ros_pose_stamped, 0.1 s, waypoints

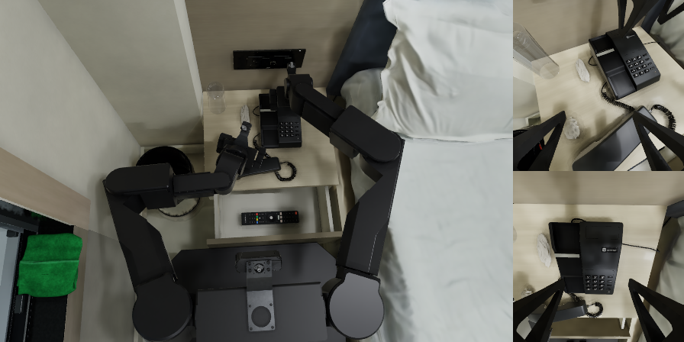R 608 -149 492, 13 1 -99, 1 -100 -1, 95. L 487 2 475, 64 -29 -72, -41 -91 0, 99. Camera 50 38 1548, 31 -6 -95, -6 -100 4
right_pose: {position: {x: 0.6081, y: -0.1491, z: 0.4916}, orientation: {x: -0.998, y: -0.006, z: -0.064, w: 0.005}}
right_gripper: {position: 0.0951}
left_pose: {position: {x: 0.4871, y: 0.0020, z: 0.4746}, orientation: {x: 0.906, y: -0.194, z: 0.369, w: 0.079}}
left_gripper: {position: 0.0994}

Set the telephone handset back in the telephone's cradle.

right_pose: {position: {x: 0.6101, y: -0.1494, z: 0.4908}, orientation: {x: -0.998, y: -0.008, z: -0.068, w: 0.001}}
right_gripper: {position: 0.0964}
left_pose: {position: {x: 0.4882, y: 0.0009, z: 0.4900}, orientation: {x: 0.899, y: -0.199, z: 0.380, w: 0.086}}
left_gripper: {position: 0.1000}
